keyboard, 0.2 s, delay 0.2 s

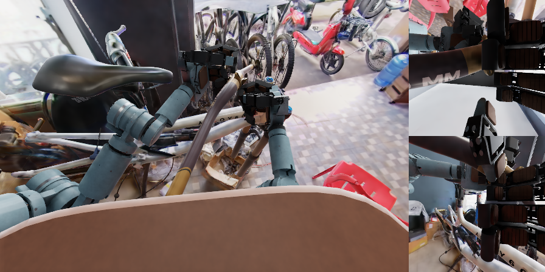R 95 351 381, -98 8 17, -19 -39 -90, 0, tips -69 -89 87, -67 -94 100, -41 -93 87, -14 -81 61, 5 -92 53. L 80 266 418, 90 -22 -37, 43 34 84, 15, tips -72 82 101, -69 108 104, -44 110 99, -12 81 59, 8 92 52. Base. Head -5 55. Camera 1669, 0 83 56, 100 0 0

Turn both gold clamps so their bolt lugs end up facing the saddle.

R> a1 f1 w1 j1 L> z71 thumb -2 -8 5 index -11 24 1 middle -10 25 0
